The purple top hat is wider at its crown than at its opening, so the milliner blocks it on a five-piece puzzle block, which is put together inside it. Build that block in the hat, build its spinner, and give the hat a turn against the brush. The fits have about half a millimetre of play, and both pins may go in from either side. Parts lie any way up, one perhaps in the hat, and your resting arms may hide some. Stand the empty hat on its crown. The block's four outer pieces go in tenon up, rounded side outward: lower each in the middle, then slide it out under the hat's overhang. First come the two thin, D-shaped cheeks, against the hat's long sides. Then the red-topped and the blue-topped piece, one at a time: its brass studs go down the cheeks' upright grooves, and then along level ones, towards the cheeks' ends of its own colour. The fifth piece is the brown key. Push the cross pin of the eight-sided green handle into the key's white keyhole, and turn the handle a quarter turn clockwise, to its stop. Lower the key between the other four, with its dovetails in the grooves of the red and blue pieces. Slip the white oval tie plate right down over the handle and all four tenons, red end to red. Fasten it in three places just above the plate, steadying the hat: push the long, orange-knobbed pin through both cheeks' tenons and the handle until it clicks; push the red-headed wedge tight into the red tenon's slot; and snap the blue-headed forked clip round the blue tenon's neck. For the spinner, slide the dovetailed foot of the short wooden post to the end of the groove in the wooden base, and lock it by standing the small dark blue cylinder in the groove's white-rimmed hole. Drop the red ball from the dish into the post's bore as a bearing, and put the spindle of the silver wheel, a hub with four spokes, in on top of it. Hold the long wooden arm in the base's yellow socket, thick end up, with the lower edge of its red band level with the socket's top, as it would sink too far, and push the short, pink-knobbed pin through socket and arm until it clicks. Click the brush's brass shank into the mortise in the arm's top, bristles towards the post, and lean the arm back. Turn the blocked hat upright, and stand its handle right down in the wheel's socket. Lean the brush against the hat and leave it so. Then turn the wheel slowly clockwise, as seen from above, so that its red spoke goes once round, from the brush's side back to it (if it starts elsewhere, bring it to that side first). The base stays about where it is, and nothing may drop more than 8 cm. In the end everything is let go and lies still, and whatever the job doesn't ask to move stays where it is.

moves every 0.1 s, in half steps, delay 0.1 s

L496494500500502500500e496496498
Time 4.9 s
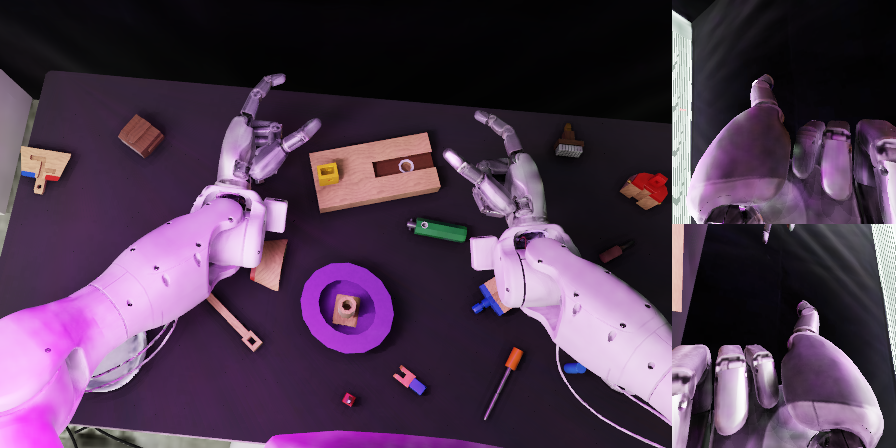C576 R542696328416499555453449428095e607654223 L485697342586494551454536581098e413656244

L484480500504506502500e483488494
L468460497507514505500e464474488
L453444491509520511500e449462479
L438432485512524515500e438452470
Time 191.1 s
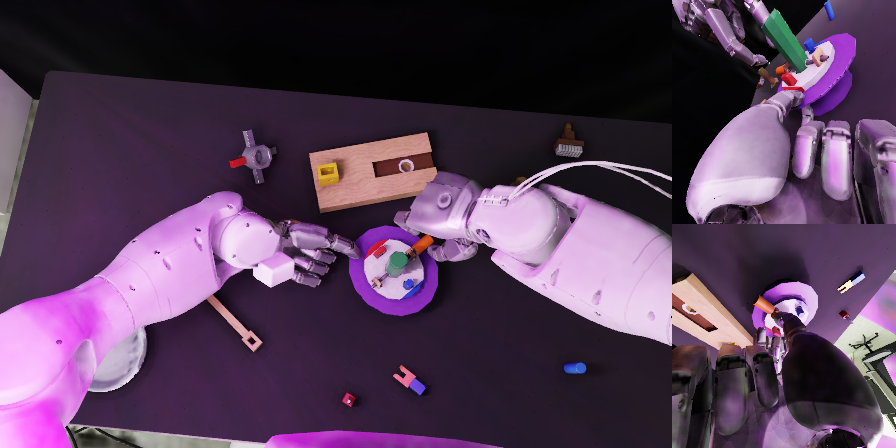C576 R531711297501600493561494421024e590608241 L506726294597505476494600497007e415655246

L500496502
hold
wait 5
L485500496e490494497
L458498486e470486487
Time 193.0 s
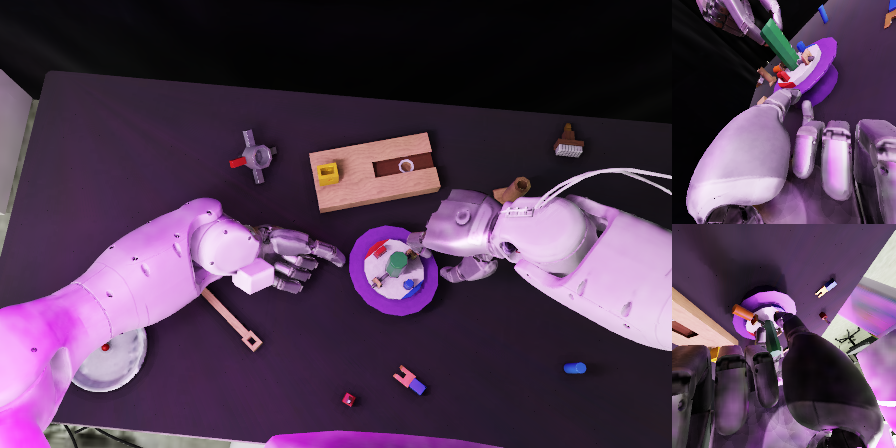C576 R537707280492597478568489428024e597606236 L499725291597505476495600497011e410652244

R515484456491494511500e527494475
R503496494
hold
hold
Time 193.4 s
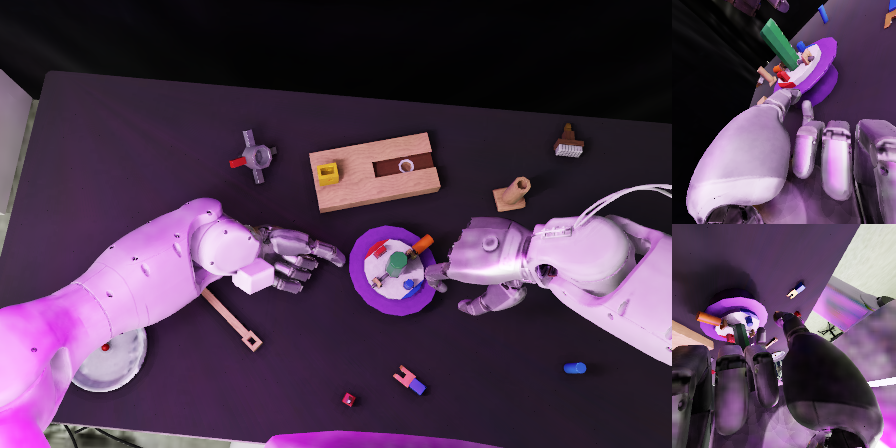C576 R539705275488596474571490430024e603606231 L499725291597505476495600497011e410652244

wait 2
R484512486496496502500e497510508
R442542452487490511500e487540526
R395570407476482521500e472576543
R367576372467478530500e463602548
R362562358463480534500e460612539
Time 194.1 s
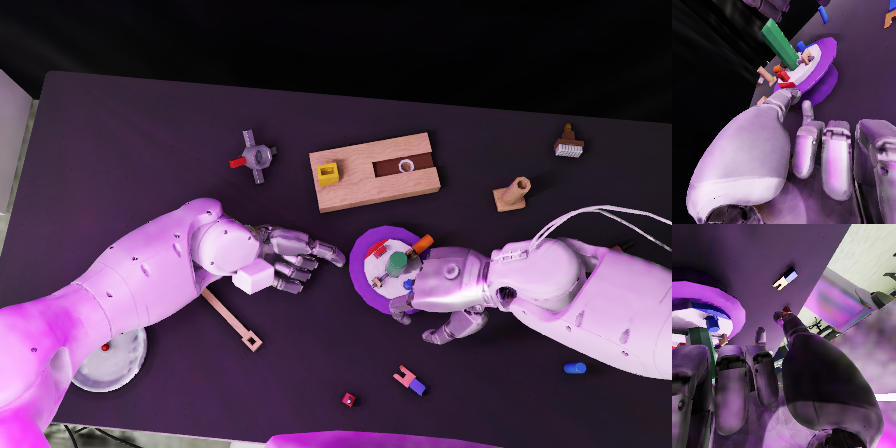C576 R520717257479588457580490441024e598618237 L499725291597505476495600497011e410652244

R382540372469484530500e464602524
R424520416480492520500e477566511
R470506467493498509500e490526503
R493500495
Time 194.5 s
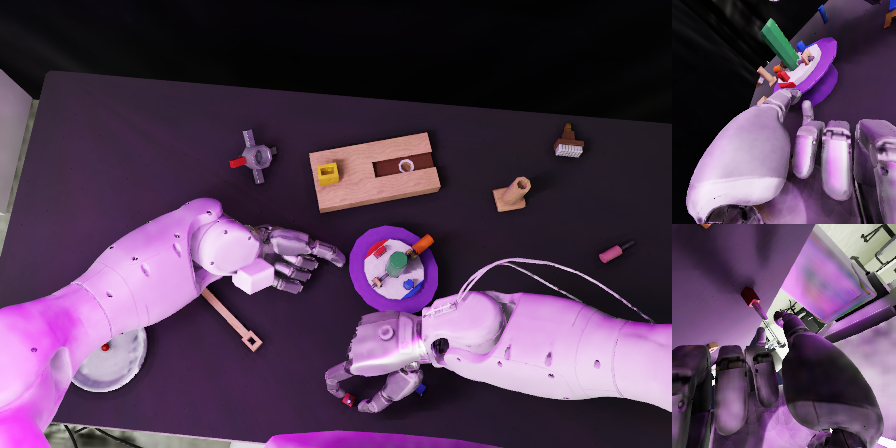C576 R503722239470576443585494448024e593633241 L499725291597505476495600497011e410652244

hold
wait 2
R496512498500500498494
R493522495500502498494
R493520495
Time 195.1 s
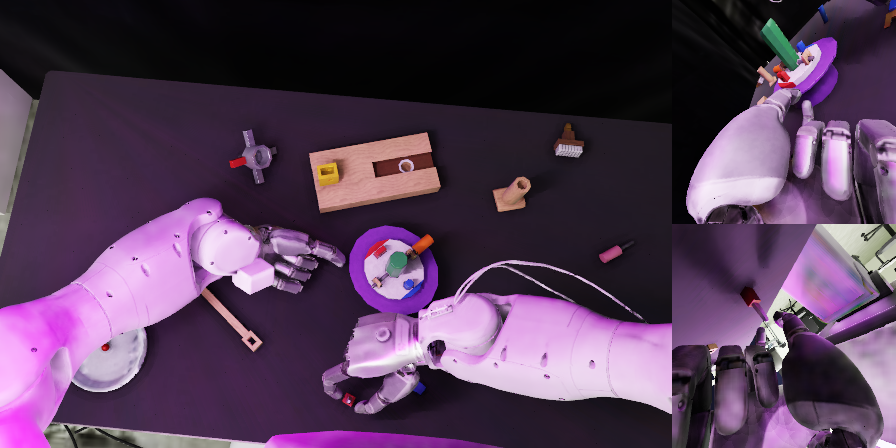C576 R502724239470576443585494447023e592634242 L499725291597505476495600497011e410652244

R497516494
R497516494
R497516494
R498512496
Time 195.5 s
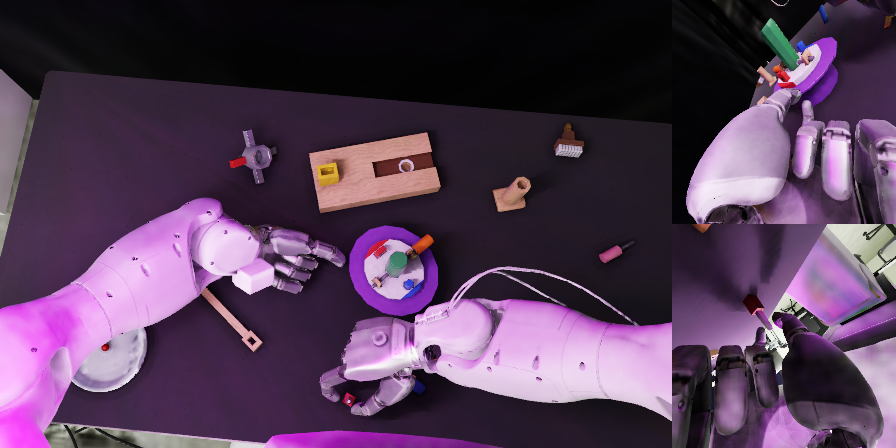C576 R501727238469576443584494447021e591637242 L499725291597505476495600497011e410652244

R500508496
R500506496
R500504498500500500480
R500502500500500500480
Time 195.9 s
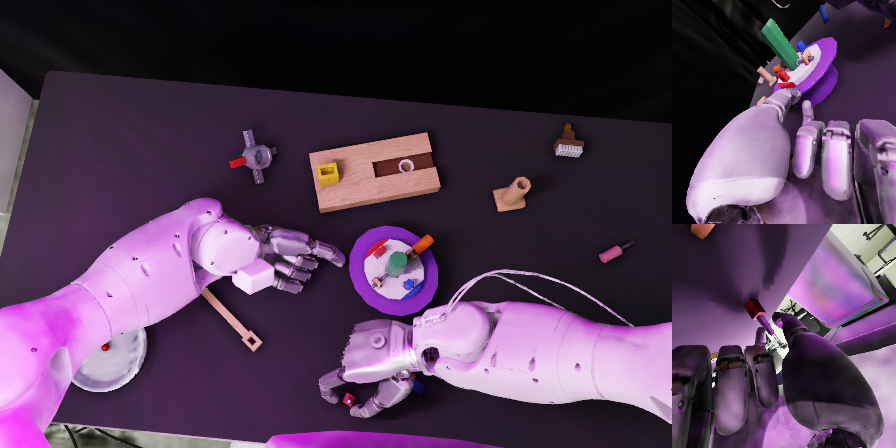C576 R501729237469576443584494447003e590638242 L499725291597505476495600497011e410652244

hold
hold
hold
R500492500
R500484500
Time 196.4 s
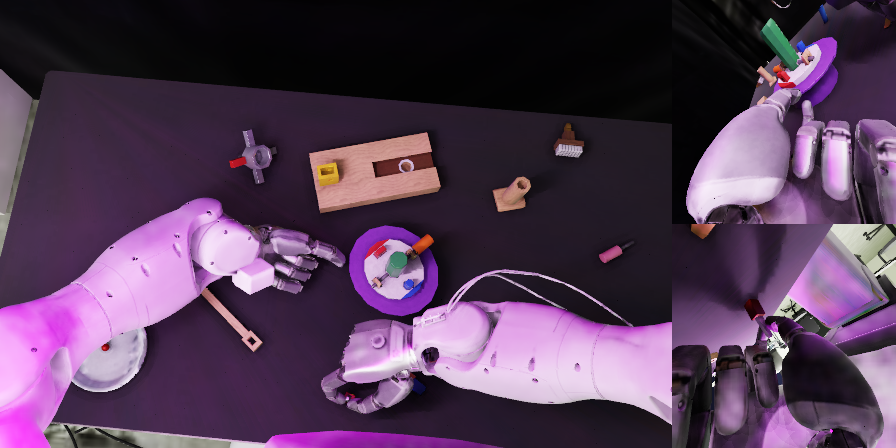C576 R501728237470576443584494447002e591637242 L499725291597505476495600497011e410652244

R502476500
R500472500e517488492
R500472502e517490492
R502472502
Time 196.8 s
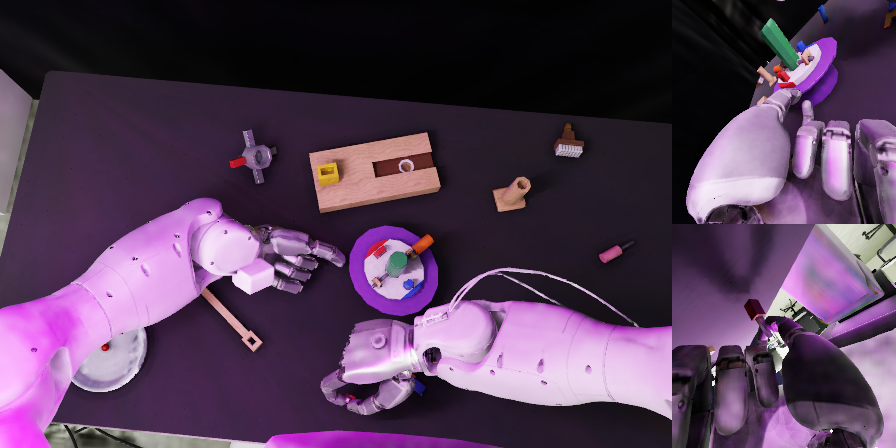C576 R501723237470576443584494447002e593635241 L499725291597505476495600497011e410652244

R500472502
R500480502
R500490502
R500498500
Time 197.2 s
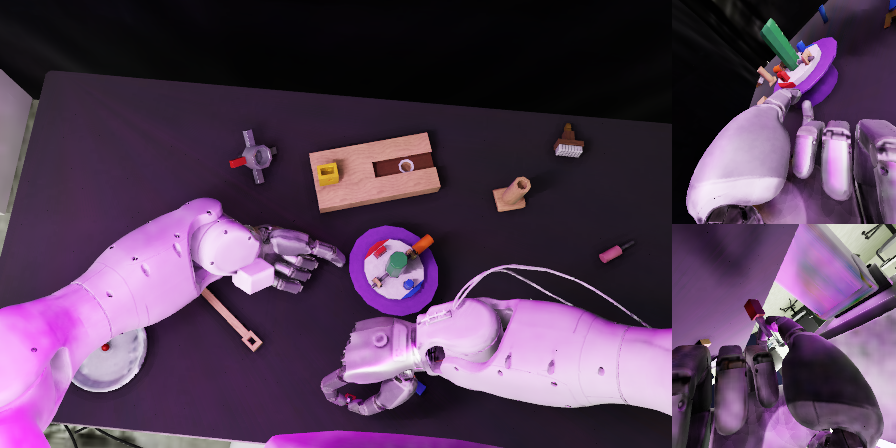C576 R501719237470576443584494447002e595632241 L499725291597505476495600497011e410652244

hold
hold
R503494514510496501500e500488500
R513480547532488503500e500462502
R523464582555478504500e498436502
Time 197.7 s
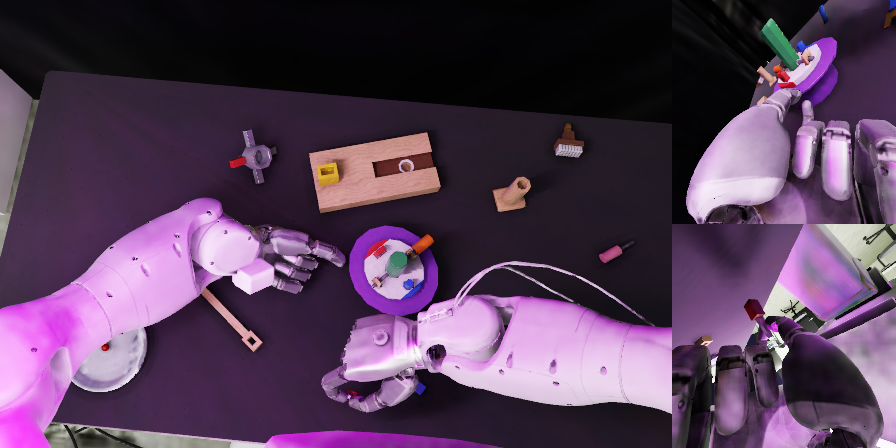C576 R502718240471580448586498449002e595630241 L499725291597505476495600497011e410652244

R526450594565472505500e496424500
R525448582559472504500e498428496
R518462550538480500500e497452494
R508484519514492498500e500480498
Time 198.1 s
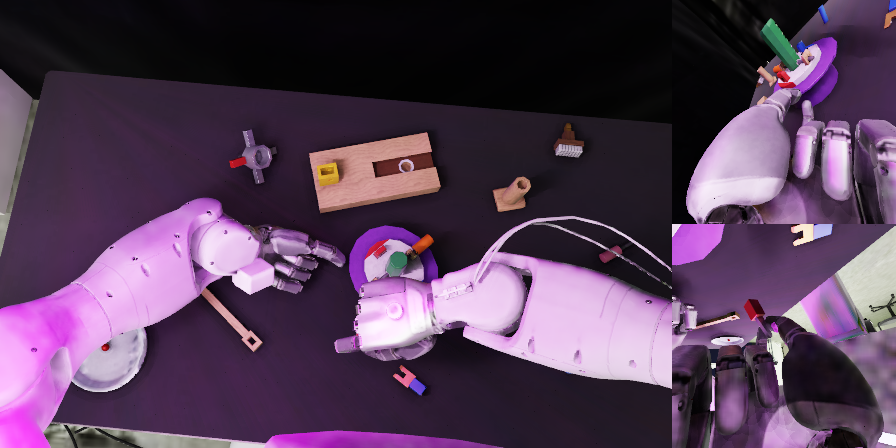C576 R507708258476595482594519471002e594617241 L499725291597505476495600497012e410652244

R500496504
hold
hold
hold
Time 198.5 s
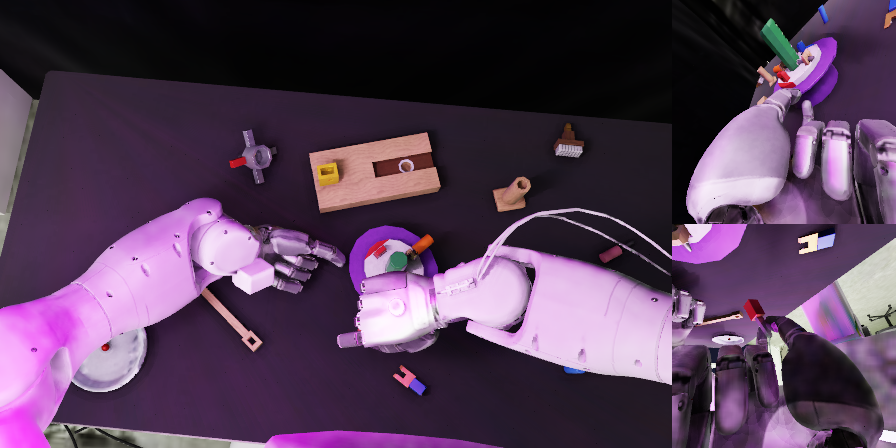C576 R507707259476595483594519471002e594614240 L499725291597505476495600497012e410652244

R503498508506496501500e500496500
R511490529522488502500e498484498
R522480552540476500500e496468496
R530468569552466498500e491458495
R536458575558458496500e489450491
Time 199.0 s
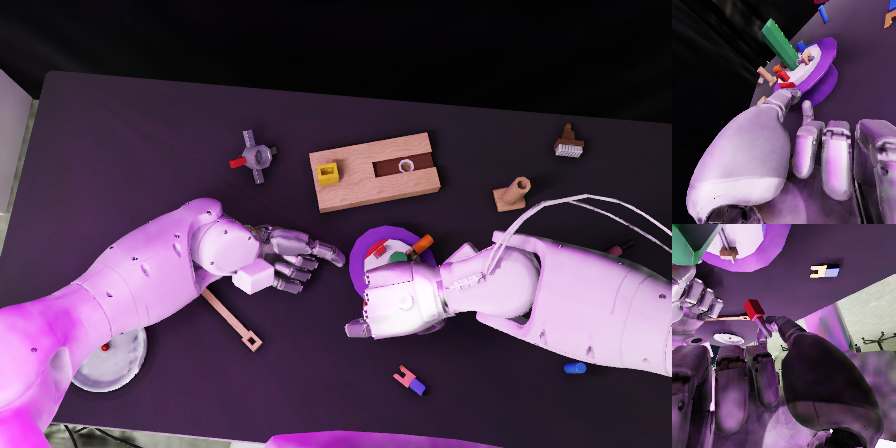C576 R511704267477597501597523489002e593610240 L499725291597505476495600497012e410652244

R542452574557452492500e487448489
R545452565553450488500e487450487
R546456553543456485500e489454487
R539462540531466487500e491464489
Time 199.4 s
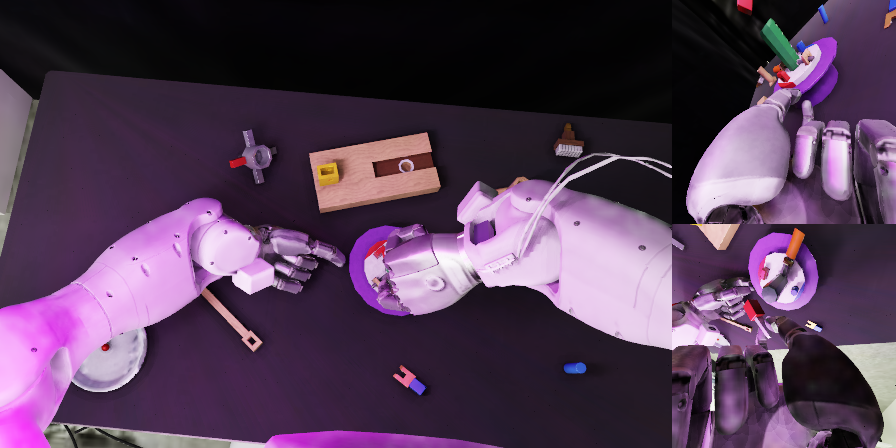C576 R520694282477592532594512532002e591600238 L499725291597505476495600497012e410652244

R524476521519478490500e495478492
R511492507508492495500e500492496
hold
hold
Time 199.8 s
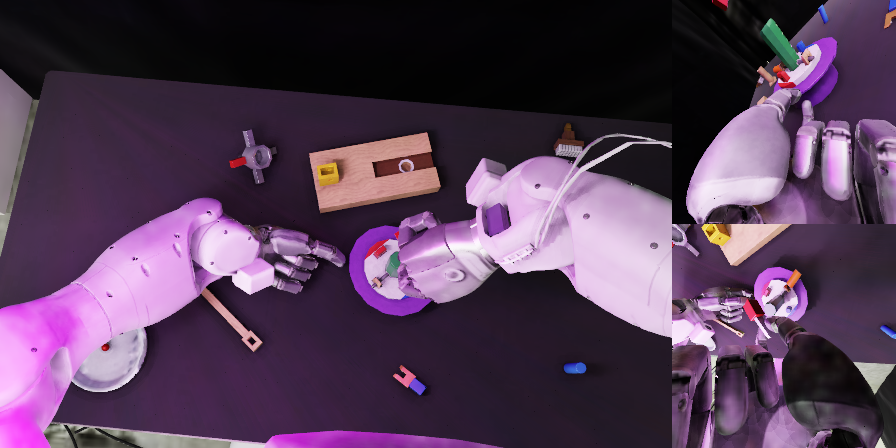C576 R524690286478589539590503544002e590595236 L499725291597505476495600497012e410652244

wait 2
L500500502502502502500e500498502
L503498508510504503500e502494504
L506492517521506504500e503490508
L511488527531508507500e505486511
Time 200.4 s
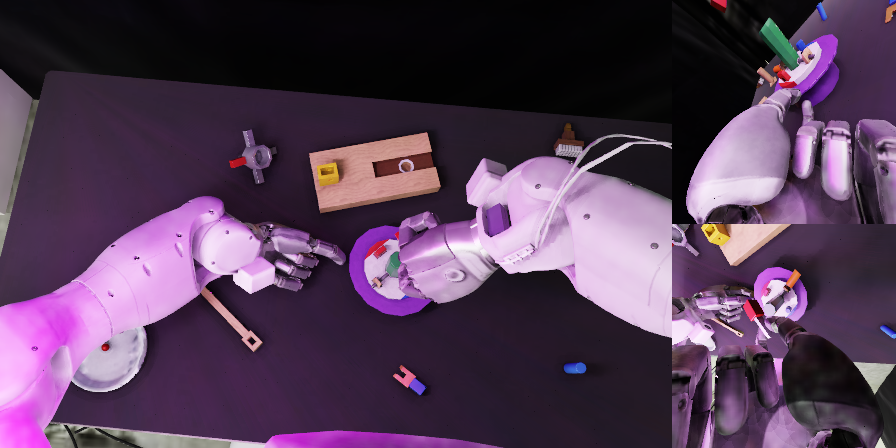C576 R524690286478589539590503544002e590596236 L499725292596507475493600503012e411651245

L514482535539512508500e508480515
L518474538547516509500e510476519
L523464544553520508500e512472519
L527454545559524506500e514468521
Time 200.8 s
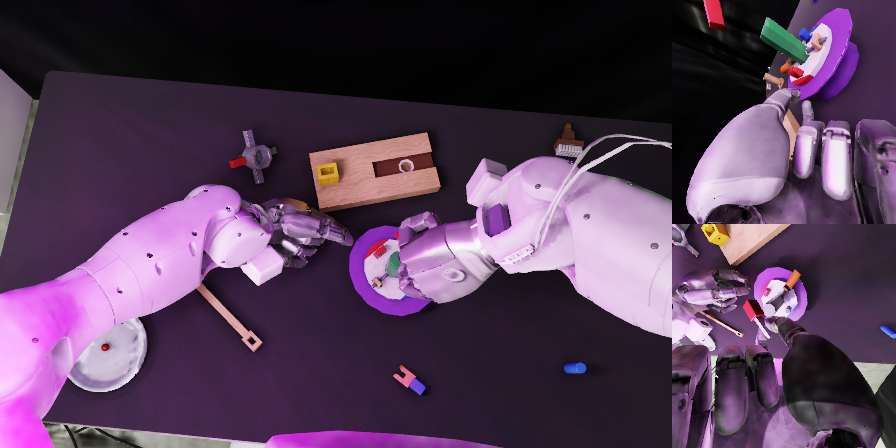C576 R524690286478589539590503544001e590596236 L503720301592524469489591540012e413646249

L533446541565528505500e514464521
L536438534569534505500e514460521
L539430528569538503500e516456520
L540426516569542503500e516454518
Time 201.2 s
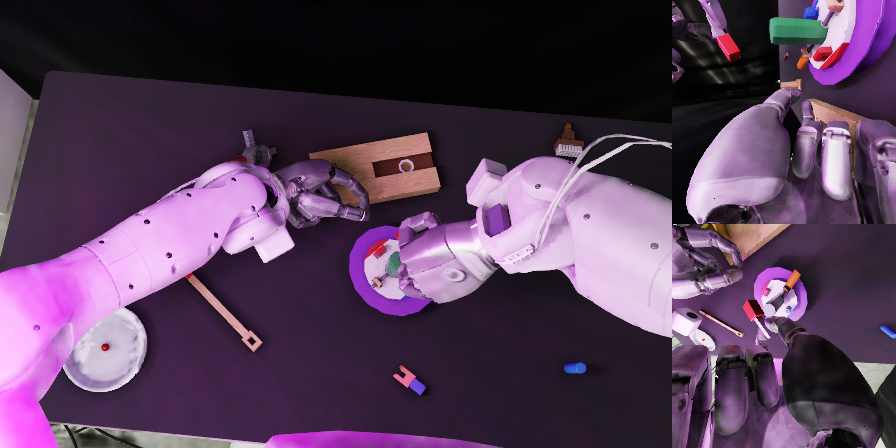C576 R524690286478589539590503544001e590596236 L509709308584542465500565576012e415639252

L540426502569548503500e514454517
L537430490567552503500e516452514
L534438478563554503500e515452512
L527446469557556506500e515454508
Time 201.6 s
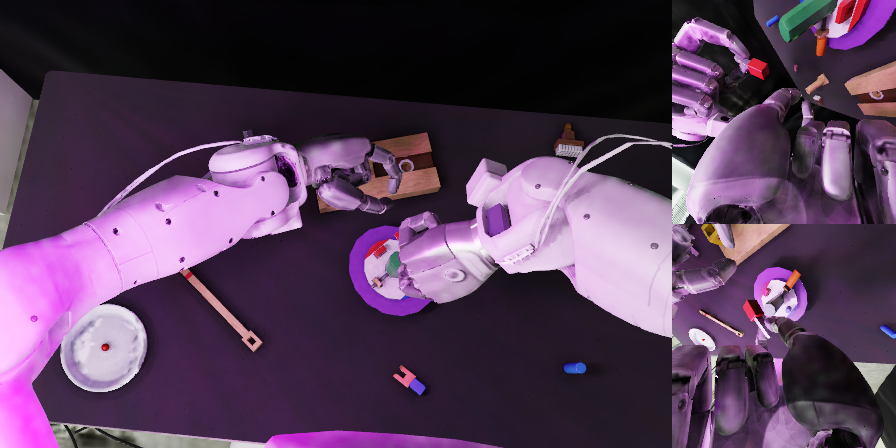C576 R524690286478589539590503544001e590596236 L517694308569562463532520593012e419629256

L516456464551554509500e513454507
L508466461547552509500e511456505
L500476462541550510500e510460503
L494484464533546510500e510464501
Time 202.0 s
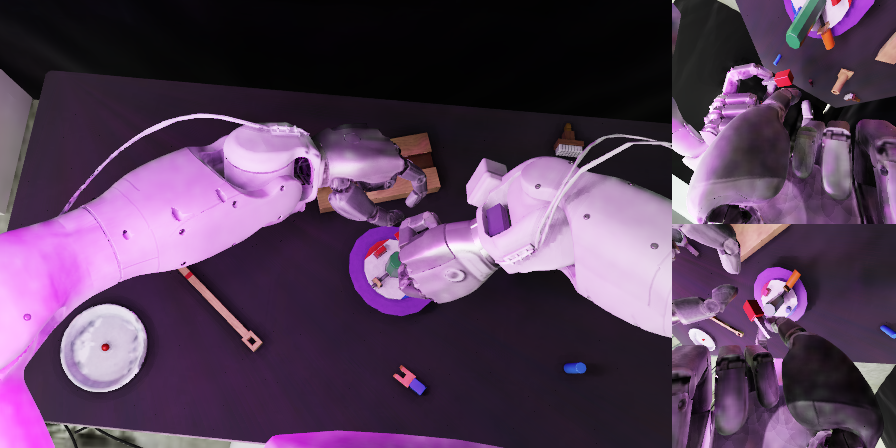C576 R524690286478589539590503544001e590596236 L520686301550579465566491574012e421620257

L489490471527540511500e508470501
L487494477521532510500e506476499
L490498485515522506500e504482500
L493500491509512505500e502488500
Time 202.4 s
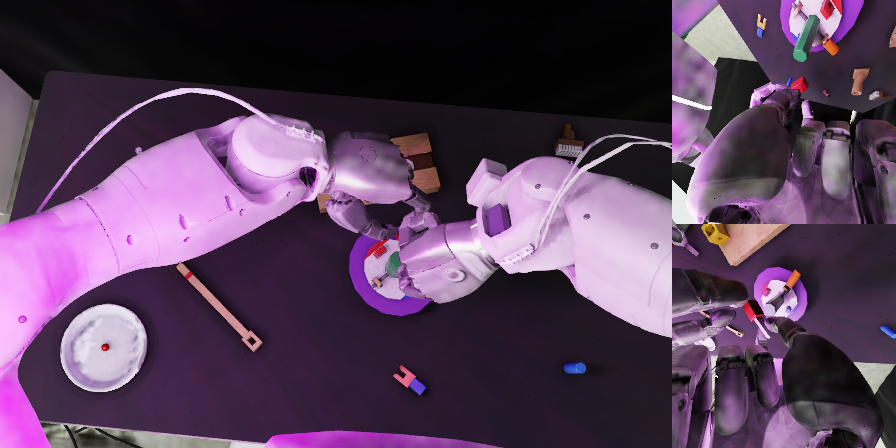C576 R524690286478589539590503544001e590596236 L518684295535588469584485551012e423614257

L498500496504504502500e500494500
hold
hold
hold
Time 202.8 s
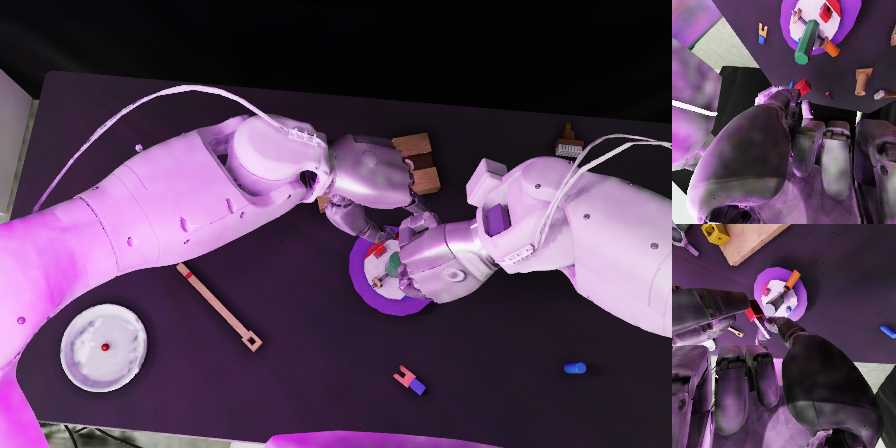C576 R524690286478589539590503544001e590596236 L518684294533590470586484548012e423613257

hold
L498500500502496496517
L496502500503490492517
L498508500501492494509
L502510498
